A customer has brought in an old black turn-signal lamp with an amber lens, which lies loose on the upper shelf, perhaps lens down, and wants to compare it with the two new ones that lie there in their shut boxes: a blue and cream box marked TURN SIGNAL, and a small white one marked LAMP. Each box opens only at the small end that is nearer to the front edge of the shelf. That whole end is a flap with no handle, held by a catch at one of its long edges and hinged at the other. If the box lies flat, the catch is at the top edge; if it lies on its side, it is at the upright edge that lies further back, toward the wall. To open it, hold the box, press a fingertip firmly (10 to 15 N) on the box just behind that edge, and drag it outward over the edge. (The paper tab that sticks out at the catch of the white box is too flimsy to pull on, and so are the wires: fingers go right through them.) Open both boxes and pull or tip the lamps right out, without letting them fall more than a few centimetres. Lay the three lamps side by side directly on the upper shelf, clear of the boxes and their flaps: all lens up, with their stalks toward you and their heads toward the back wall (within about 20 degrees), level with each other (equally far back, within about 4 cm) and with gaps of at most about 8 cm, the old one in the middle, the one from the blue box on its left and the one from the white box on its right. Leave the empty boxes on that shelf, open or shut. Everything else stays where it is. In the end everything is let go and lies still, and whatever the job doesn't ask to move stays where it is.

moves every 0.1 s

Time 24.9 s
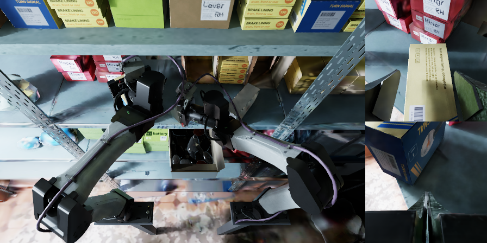C558 R488657360412515546547502588000 L456637371444517581582505556082

R498489501503500503500 L499495508498499493500
R499492500 L500493508498499493500
R499495499 L500492508499499493500
R499497499 L499491507500499494500
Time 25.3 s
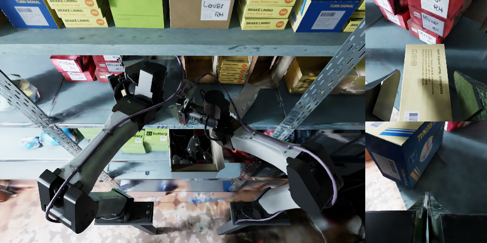C558 R488656361412513546547502588000 L456637374443524579582506557082

R499497499 L499491504501500495500
R500498499 L499491502503500495500
R500498499 L500489501504500495500
R500498499 L500488502505500496500
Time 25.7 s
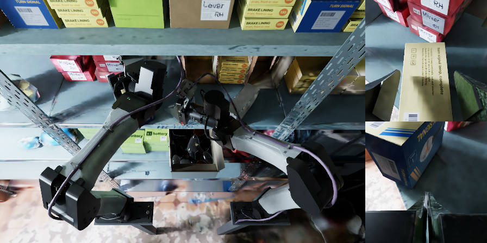C558 R488656361412513546547502588000 L455639374443527578582507557082

R500498499 L500487502505500496500
R500498499 L500486502506500496500
R500498500 L500487502505500496500
R500498500 L500491501504500497500
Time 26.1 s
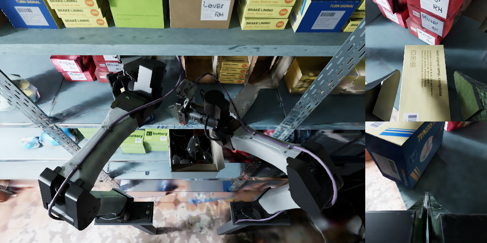C558 R488656361412513546547502588000 L455637374444526578582504557082

R500498500 L500493500503500498500
R500498500 L500496500
R500498500 L500496499
R500498500 L500496499
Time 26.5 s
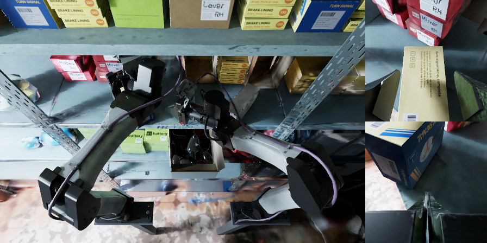C558 R488655361412512546547501588000 L455636375444526579582503557082

L500496499
L500496499
L500497500
L500498500
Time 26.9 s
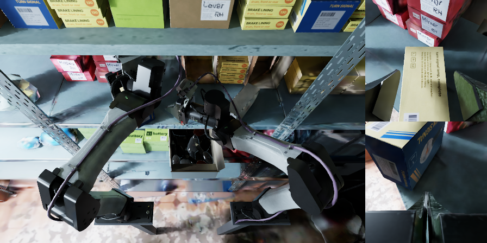C558 R488655361412512546547501588000 L455636374444526579582502557082

hold
hold
hold
hold
L499508497496499497500
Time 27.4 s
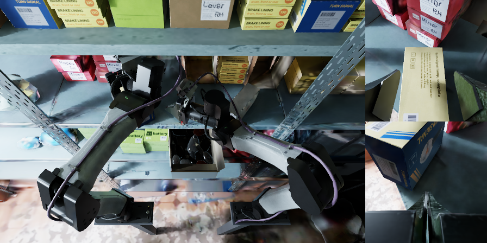C558 R488655361412512546547501588000 L455635375444526579582501558082

L498517494491499494500
L495528498486499490500
L492540502481499489500
L492551507477500489500
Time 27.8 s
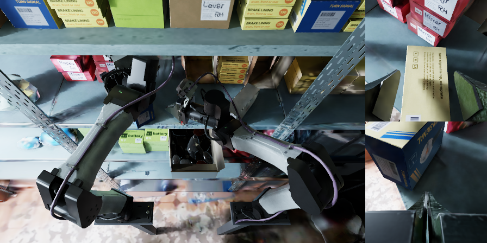C558 R488655361412512546547501588000 L453636375445533577580495559082

L495556508475502489500
R487503503500494499500 L498543505481502492500
R474505506500488499500 L502530499486503496500
R466508502500487499500 L505520496490503498460
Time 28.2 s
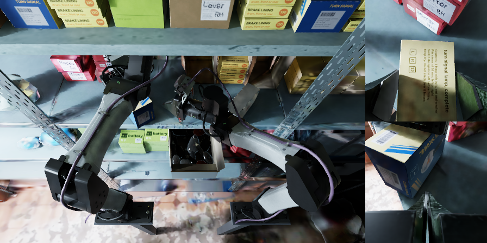C558 R484651362410509543543501590000 L451646377450550571581497559078

R466519494498488497500 L503515497492501500460
R470520485498492497500 L501514497493500501460
R471513484499495498500 L501514498493500501460
R473512486500497498500 L500514497494500501460
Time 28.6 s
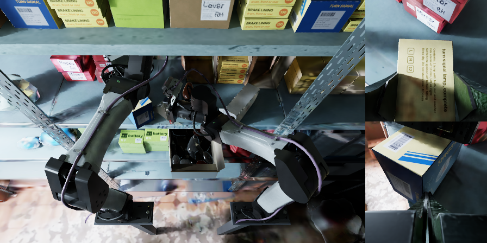C558 R476653359408511537537501593000 L451647377450551570580498559073

R472512487 L502513498495501500490
R475512486499497499500 L503513498495501500490
R479512486499495499500 L505513499496502500490
R484512482499493499500 L507513499496502499490
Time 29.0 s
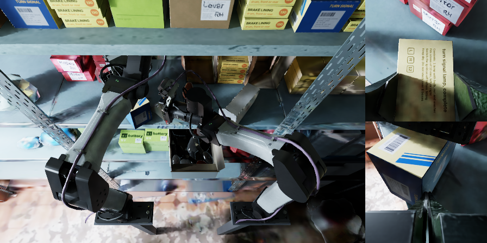C558 R474653360410512542542500591000 L449647377447550568579500561073

R487512477499492499500 L507513499496503499490
R490512473499492499500 L507512499496503499490
R494512469499491499500 L507512499496502499490
R497512466498491499500 L507512499496502499490
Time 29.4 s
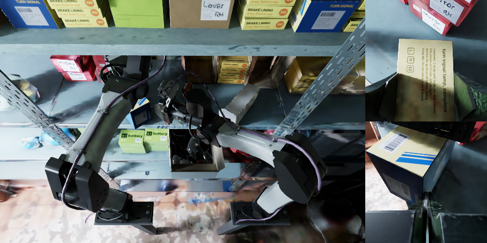C558 R474653359411512544544500590000 L449647377447550568579500561073

R498512463498490500500 L507512499496502499490
R501511463498489500500 L507512500496502499490
R503511463498489500500 L507512500496502499490
R507511465498490500500 L507512500496503499490
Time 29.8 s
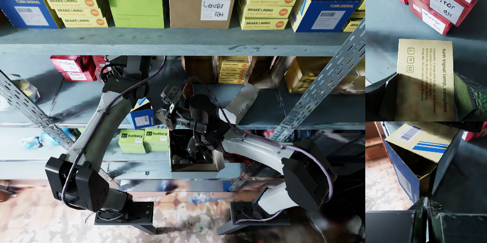C558 R477654353410512541542500591000 L449647377447550568579500562073

R512510470498491500500 L507512499496503499490
R520510487498493500500 L507512499496503499490
R527511506498495499500 L507512499496503499490
R527514514498497499500 L507512499496503499490
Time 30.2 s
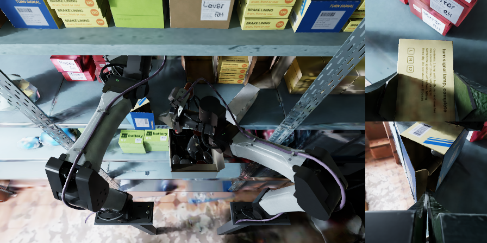C558 R483652351408510537538500593000 L449647377447550568579500562072

R518517508498497498500 L507510499496503499490
R507518496498495497500 L507509499496503499490
R495515497498495498500 L507509499496503499490
R490515504498497498500 L507508500497503498490
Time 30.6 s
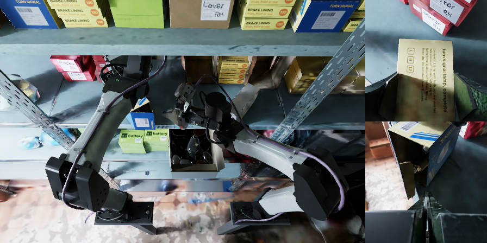C558 R485652353407510536537501593000 L449647377447550568579500562072

R484515510498498498500 L507508500497503498490
R479514514499498498500 L507508500497503498490
R477512502 L507508500497503498490
R477510490 L507508500497503498490
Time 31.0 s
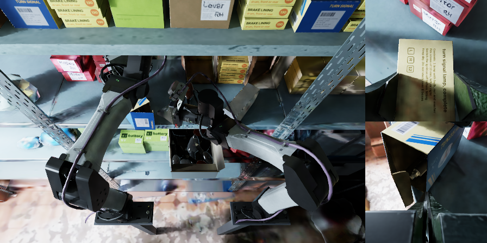C558 R480654354407512534534502594000 L449647377447550568579500562072

R481509478500505499500 L507508500497503498490
R485509476500512499500 L507508500497503498490
R491511475500520499500 L507508500497503498490
R499512477500527500500 L507508500497503498490
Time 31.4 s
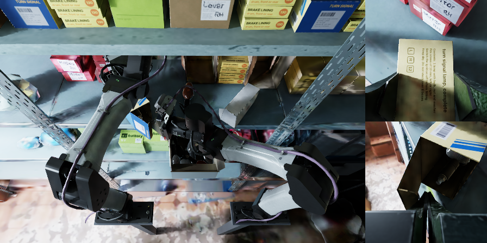C558 R472655342409513538539500592000 L449647377447550568579501562072

R499513484500532500500 L507508500497503498490
R497514488500536501500 L507508500497503498490
R491515492500535501500 L507508500497503498490
R484519495500535501500 L507508500497503498490
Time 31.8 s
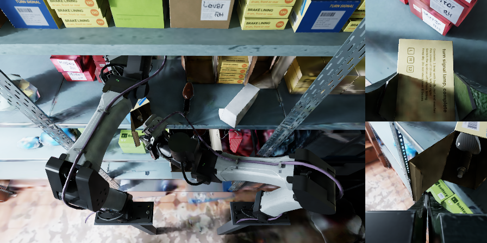C558 R467656332418513556557499582000 L449647377447550568579501562072

R487518504499529500500 L507508500497503498490
R504510522501523503517 L507508500497503498490
R520503534502518505517 L507508500497503498490
R524502539503514505514 L507508500497503498490
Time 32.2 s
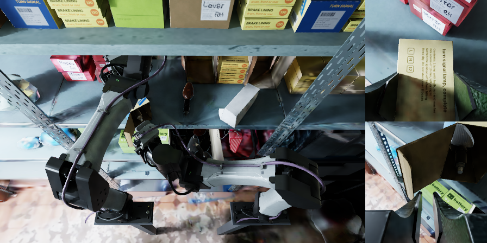C558 R464659332431513571572498570016 L449647377447551568579501562072

R519507528502510503500 L507508500497503498490
R516510520502506501517 L507508500497503498490
R514508516502505501517 L507508500497503498490
R515508517502505501511 L507508500497503498490
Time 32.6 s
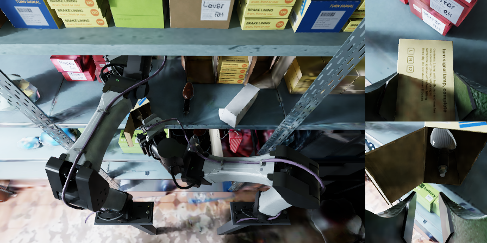C558 R468659340437510577577500564033 L449647377447551568579500562072

R515508516502504501500 L507508500497503498490
R513507513502503501500 L507508500497503498490
R512507511 L507508500497503498490
R511505510 L507508500497503498490
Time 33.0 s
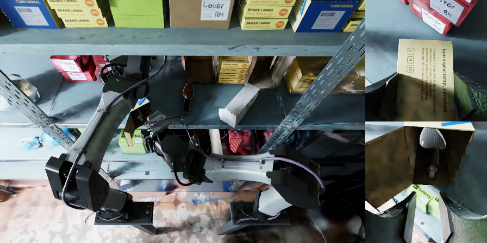C558 R471659343439509579579500561033 L449647377447551568579500562072

R511505510502501500500 L507508500497503498490
R510504509 L507508500497503498490
R508505505 L507508500497503498490
R506506503 L507508500497503498490
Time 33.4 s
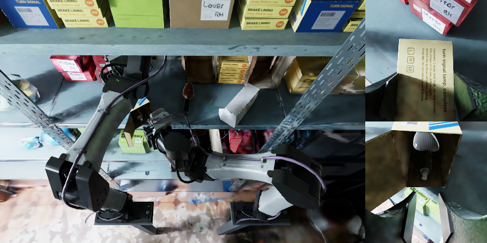C558 R473659346440508580580501560033 L449647377447551568579500562072

R505507502 L507508500497503498490
R505507502 L507508500497503498490
R505507502 L507508500497503498490
R505508502 L507508500497503498490
R504506502 L507508500497503498490
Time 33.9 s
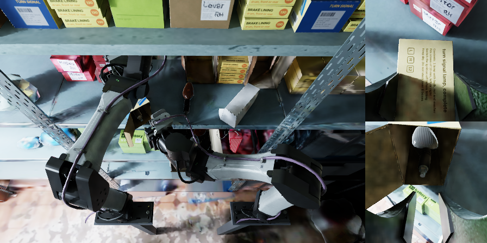C558 R474660346440508580580500560033 L449647377447551568579500562072

R502502501 L507508500497503498490
L507508500497503498490
L507508501497503498490
L507508500497503498490
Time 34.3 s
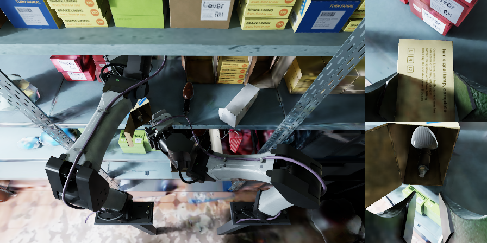C558 R474660346440507579580500561033 L449647377447551568579500562072

L507508500497503498490
L507508500497503498490
R491502506500502500500 L507508500497503498490
R483502512 L507508500497503498490
R476504518 L507508500497503498490
R473505522500503500500 L507508500497503498490
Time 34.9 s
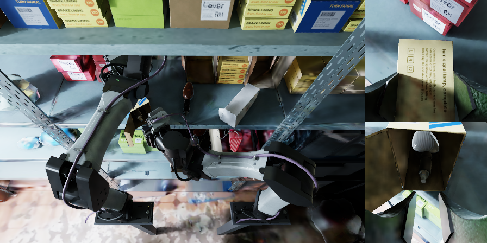C558 R470661349441507580580500560033 L449647377447551568579500562072

R476506521 L507508500497503498490
R478505520 L507508500497503498490
R480505519 L507508500497503498490
R481505518 L507508500497503498490
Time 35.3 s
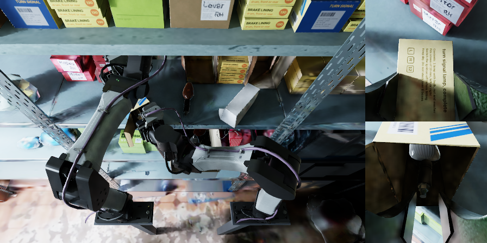C558 R466662355442507581582500558033 L449647377447551568579500562072

R481505516500499500494 L507508500497503498490
R481505515500499500494 L507508500497503498490
R484503511 L507508500497503499490
R488504507 L507508500497503499490
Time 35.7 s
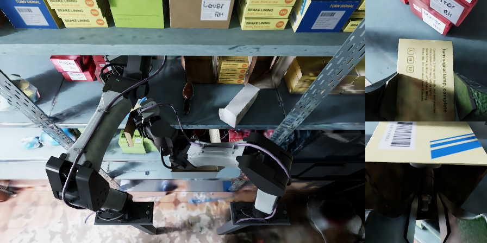C558 R463663359442507581582500558028 L449647377447551568579500562072

R491504503 L507508500497503499490
R491504503 L507508500497503498490
R492504503500500499472 L507508500497503498490
R492504503500500499472 L507508500497503499490
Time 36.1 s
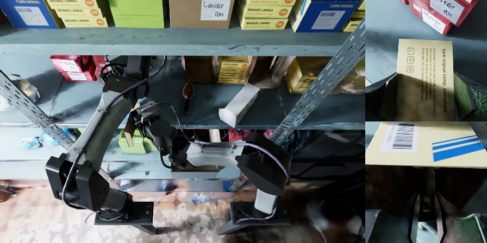C558 R462663359442507581581500558022 L449647377447551568579500562072

R493504502500500499478 L507508500497503499490
R496504501499500499478 L507508500497503498490
R498504500499500499478 L507508500497503498490
R506503492 L507508500497503499490
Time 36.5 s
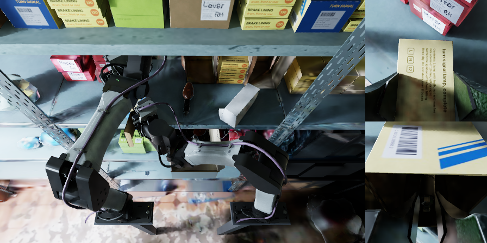C558 R461663360442506581581500558022 L449647377447551568579500562072

R511503485 L507508500497503499490
R515503481 L507508500497503498490
R516503482 L507508500497503499490
R515502481 L507508500497503499490
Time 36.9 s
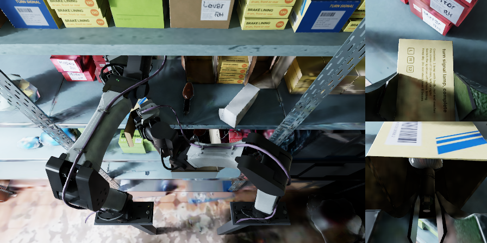C558 R463663357442506581581500559022 L449647377447551568579500562072

R514501482 L507508500497503499490
R515501482 L507508500497503499490
R514500482 L507508500497503499490
R514500483 L507508500497503499490
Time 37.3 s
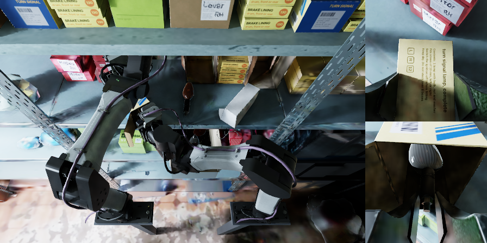C558 R465663355442506581581499558022 L449647377446551568579500562072

R513500483 L507508500497503499490
R513500483 L507508500497503499490
R512499485 L507508500497503499490
R510499487 L507508500497503499490
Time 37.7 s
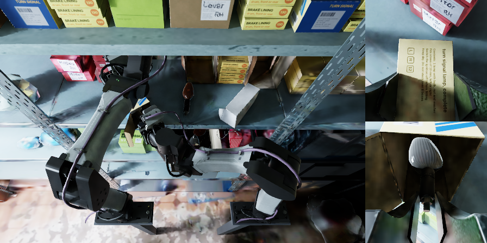C558 R467663353442506581581499558022 L449647377446551568579500562072

R509499489 L507508500497503499490
R508499490 L507508500497503499490
R508499490 L507508500497503499490
R506499492 L507508500497503499490
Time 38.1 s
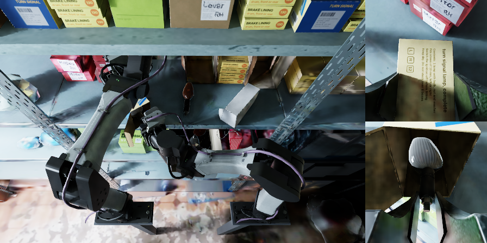C558 R468663351442507581581499558022 L449647377446551568579500562072

R504499496 L507508500497503499490
R502499498 L507508500497503499490
L507508500497503499490
L507509500497503499490
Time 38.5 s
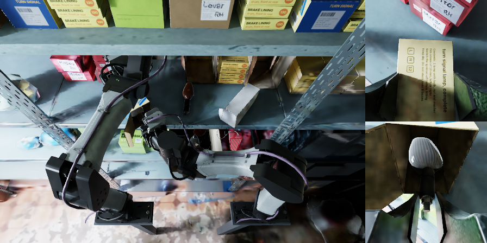C558 R469663350442508581581498558022 L449647377446551568579500562072

L507508500497503499490
L507509500497503499490
L507509499496503499490
L507509499496503499490
R509499488 L507509500497503499490
R518498476 L507508500497503498490
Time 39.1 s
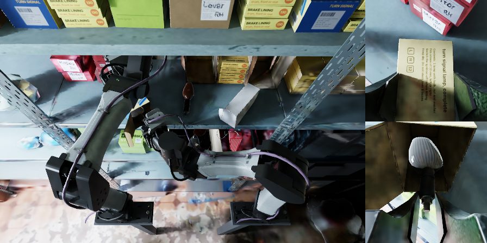C558 R470663348442508581581499558022 L449647377446551568578500562072

R518498475 L507508500497503498490
R519497474 L507509500497503499490
R520497473 L507508500497503498490
R517497476 L507508500497503498490
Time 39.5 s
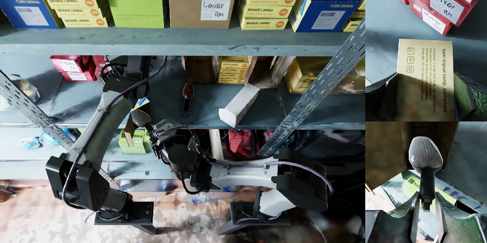C558 R478663338442508581581498558023 L449647377446551568579501562072

R518495475 L507509500497503498490
R519495473 L507508500497503498490
R517495476 L507508500497503498490
R522487483501508502490 L507508500497503498490
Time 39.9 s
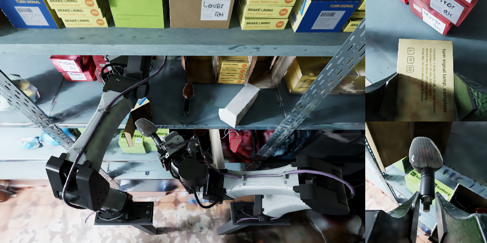C558 R483662329441508580580498560023 L449647377446551568579501562072

R527481490501516502490 L507508500497503498490
R529484500500524500490 L505507499497503498516
R529487511500529500490 L503505497497503498516
R522491522500533499490 L503505498497503498514
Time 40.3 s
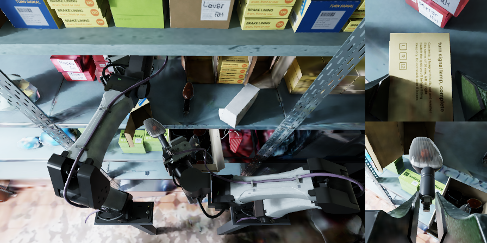C558 R489658325451507587587499549023 L451650376450555567580502559086

R516493525500533500490 L497495498
R509499534500530499490 L494479498509499505500
R507503543500527498490 L493469498514498509500
R505502545500523498490 L493463498517498512500
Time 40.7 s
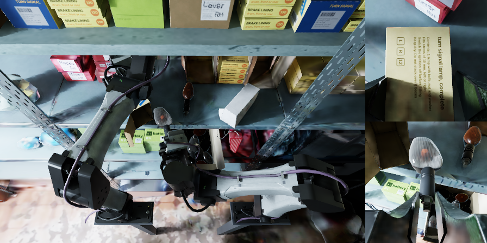C558 R491657335478507597597500523023 L453651376451555568582502557086

R502501546499519498490 L493459497519500513500
R497501545499515498490 L491455496520501513500
R495502548499514498490 L490452495522502513500
R495504536499510498490 L489454497520501510500
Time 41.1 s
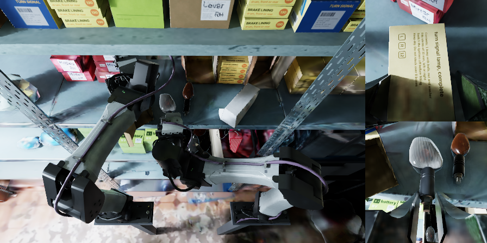C558 R492656349493508599600501507023 L455649374453545575586504551086

R494506534499509497490 L487455495519502508492
R493506534499508498490 L486457492517504506492
R491506536499508498490 L486460489516505505495
R493508534499507497490 L487461490515506504500
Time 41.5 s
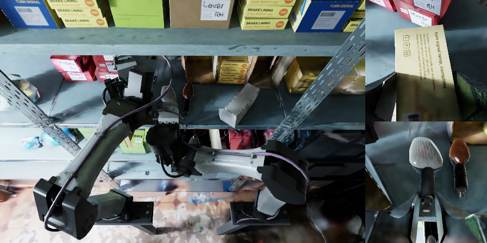C558 R491657358501509600600501499023 L455646372457539582589504545079

R494507525499505497490 L489464494514504503500
R494510519499503498490 L489467494513504503491
R495512516499503498490 L487468493513504502491
R496514515499503498490 L485469491512503502493
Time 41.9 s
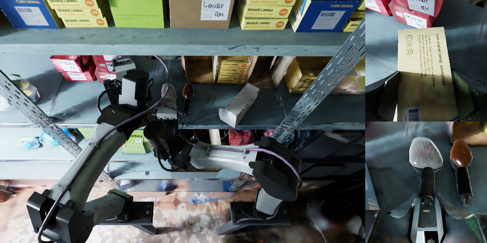C558 R490659361503509600600500497023 L455644370464537586593503538075

R496513515 L485469492512503502495
R495511515 L486469493512502503500
R495510515 L487469493513502503500
R495510515 L487468493513502502500
